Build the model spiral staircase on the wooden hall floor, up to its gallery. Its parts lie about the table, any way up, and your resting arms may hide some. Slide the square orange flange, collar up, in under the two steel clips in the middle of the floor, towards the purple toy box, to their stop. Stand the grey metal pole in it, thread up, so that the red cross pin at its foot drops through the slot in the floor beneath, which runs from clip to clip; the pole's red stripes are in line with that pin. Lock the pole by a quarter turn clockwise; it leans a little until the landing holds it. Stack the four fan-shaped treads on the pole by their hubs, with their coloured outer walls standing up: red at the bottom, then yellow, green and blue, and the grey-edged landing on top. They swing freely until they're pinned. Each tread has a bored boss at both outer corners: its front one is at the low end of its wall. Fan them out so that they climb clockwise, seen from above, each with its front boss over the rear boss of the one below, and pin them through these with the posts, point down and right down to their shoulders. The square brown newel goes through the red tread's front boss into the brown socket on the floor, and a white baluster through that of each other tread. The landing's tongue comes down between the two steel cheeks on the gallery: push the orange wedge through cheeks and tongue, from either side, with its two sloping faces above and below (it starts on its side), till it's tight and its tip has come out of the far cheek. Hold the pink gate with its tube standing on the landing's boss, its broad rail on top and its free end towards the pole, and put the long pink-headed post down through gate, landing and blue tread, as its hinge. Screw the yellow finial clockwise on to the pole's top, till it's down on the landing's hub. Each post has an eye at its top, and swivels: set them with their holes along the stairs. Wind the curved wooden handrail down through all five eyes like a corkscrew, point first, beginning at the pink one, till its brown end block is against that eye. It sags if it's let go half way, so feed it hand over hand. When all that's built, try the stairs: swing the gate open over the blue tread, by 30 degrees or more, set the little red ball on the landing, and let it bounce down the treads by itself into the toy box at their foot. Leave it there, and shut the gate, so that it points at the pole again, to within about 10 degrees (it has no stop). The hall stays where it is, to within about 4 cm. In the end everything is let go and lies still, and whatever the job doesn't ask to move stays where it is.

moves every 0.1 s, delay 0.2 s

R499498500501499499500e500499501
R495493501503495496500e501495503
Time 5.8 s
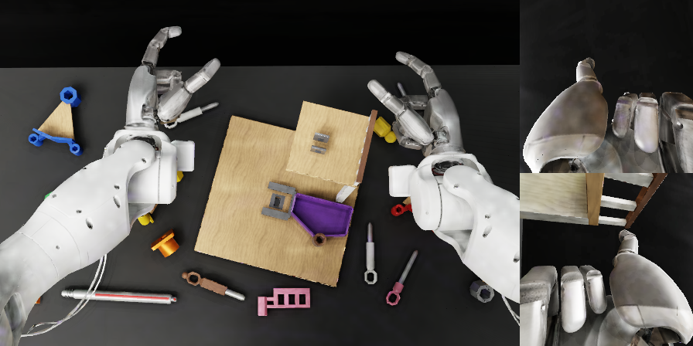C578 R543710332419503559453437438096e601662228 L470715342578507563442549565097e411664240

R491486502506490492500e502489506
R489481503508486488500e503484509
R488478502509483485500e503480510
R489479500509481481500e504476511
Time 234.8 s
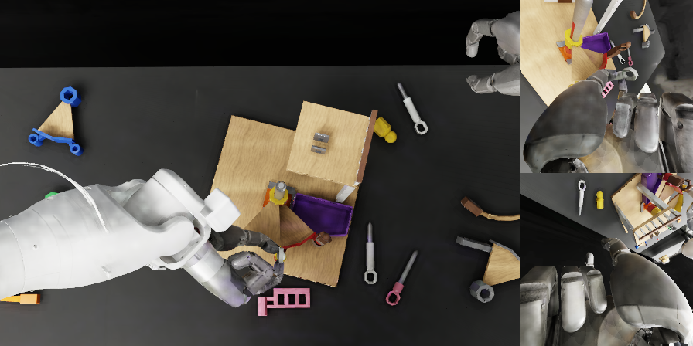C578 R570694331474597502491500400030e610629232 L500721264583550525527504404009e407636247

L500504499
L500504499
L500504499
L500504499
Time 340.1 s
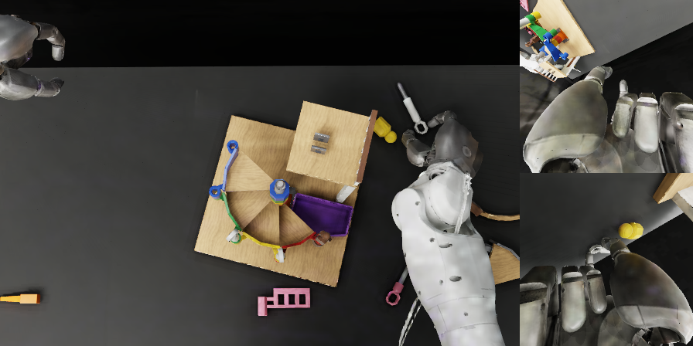C578 R568754325480587545408499461032e568693210 L421695330529596504490499599028e391622231

R500500500500500500486
R501500500500500500486
R501500500500500500486
hold
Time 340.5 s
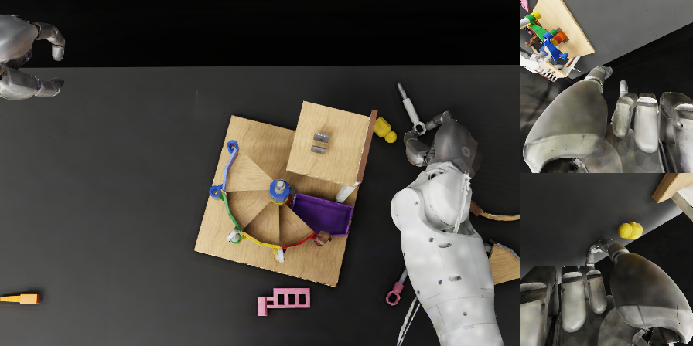C578 R567753325480587546408499461018e569694210 L421695330529596504490499599028e391622231

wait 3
R500498500
R500495500
R500485500
R500476499
R501481499
R501488499
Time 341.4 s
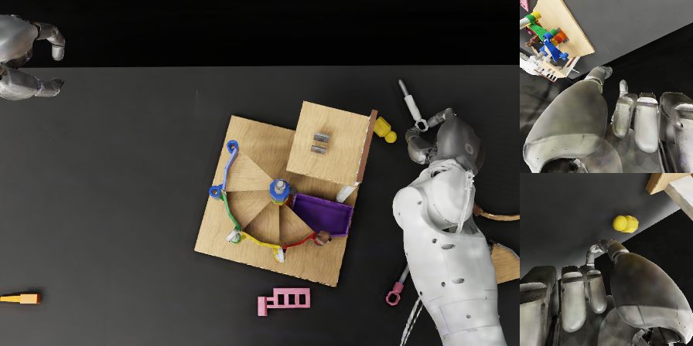C578 R567746325480587546408499461018e569694208 L421695330529596504490499599028e391622231

R500494499
hold
hold
hold
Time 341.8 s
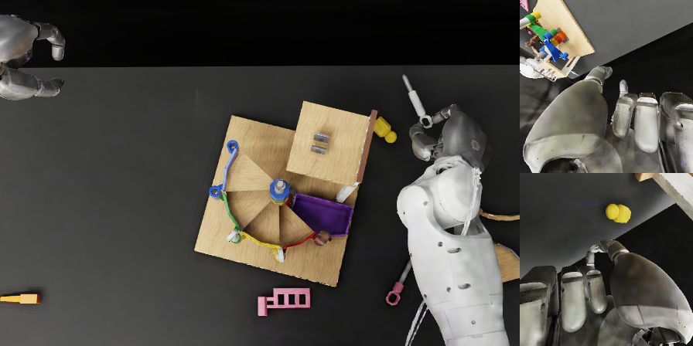C578 R567744325480587546408499461018e571693208 L421695330529596504490499599028e391622231

hold
R496481513503495498490e506496506
R482434540512482494490e523486521
R464386556520467490490e542471535
R453369544521459485490e552457538
R453385518517460483490e551450533
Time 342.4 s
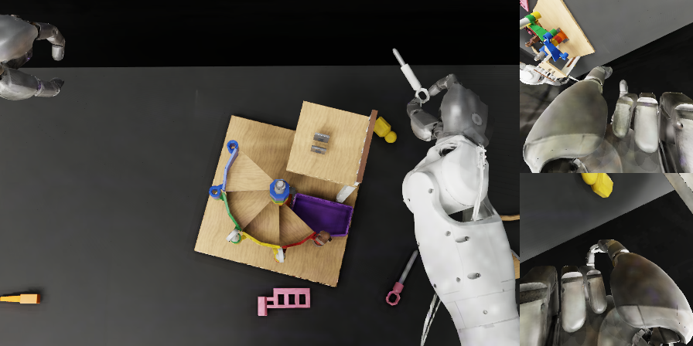C578 R555710341471579553429519432018e582684216 L421695330529596504490499599028e391622231

R464419496511468484490e542454521
R481456491505481489490e526469510
R495485496501493496490e510487504
R500497499
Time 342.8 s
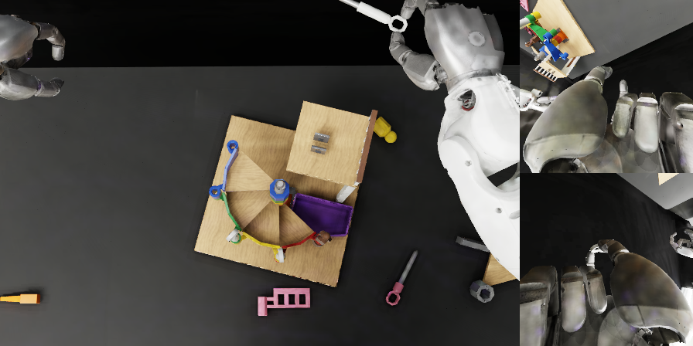C578 R541681340465578551465540415018e596672225 L421695330529596504490499599028e391622231

hold
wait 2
R495497499500498499490e501498502
R484487494501493496490e503491506
R471476487501488492490e507481511
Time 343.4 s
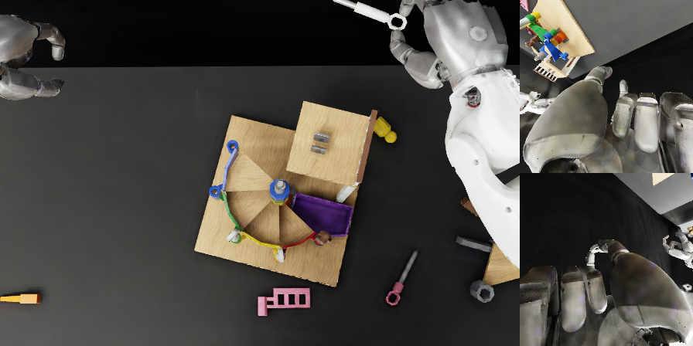C578 R540680340464579550468540414018e598667227 L421695330529596504490499599028e391622231

R463470479501483488490e509472515
R461469470501480484490e511464515
R466475461499479480490e513458513
R475483454498480478490e514455510
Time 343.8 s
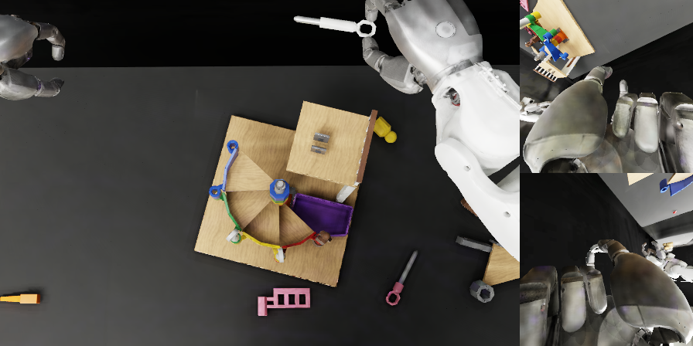C578 R523668327469586540503543410018e602654231 L421695330529596504490499599028e391622231

R488491450496482476490e514453504
R502499448494484475490e514453499
R513503449493487476490e514457494
R521505453493490478490e512462490
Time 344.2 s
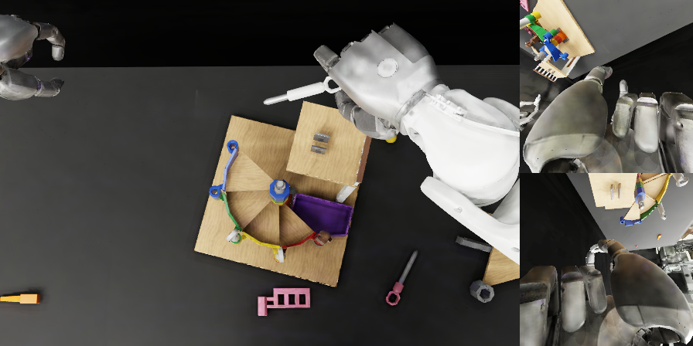C578 R518667307490596528538529412018e607638233 L421695330529596504490499599028e391622231

R525506458493493481490e511467488
R524505465493496484490e509474489
R519503474495497488490e506482491
R512501485497498494490e504490494
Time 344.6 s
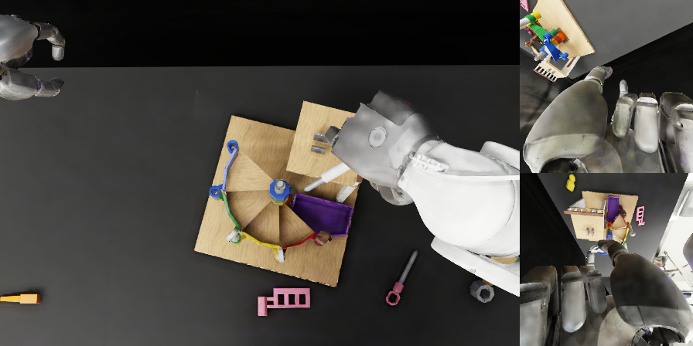C578 R528670286519597516554503416018e612624229 L421695330529596504490499599028e391622231

R505500495e502496497
hold
hold
hold
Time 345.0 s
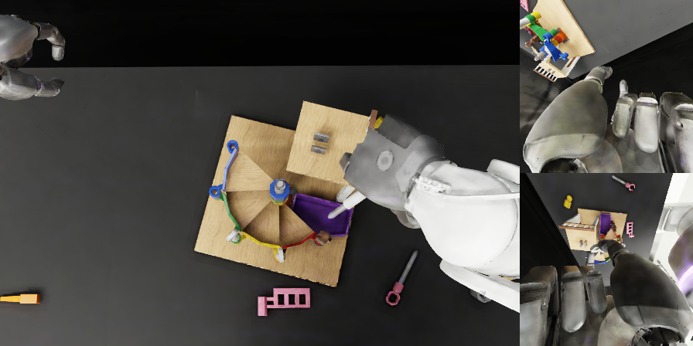C578 R530671284522597514555499417018e613621227 L421695330529596504490499599028e391623232

hold
L506500501e501500502
L526498502496500496500e506502508
L553497501491500491500e512505516
L575498497487501488500e518508522
L594497488483503485500e523511525
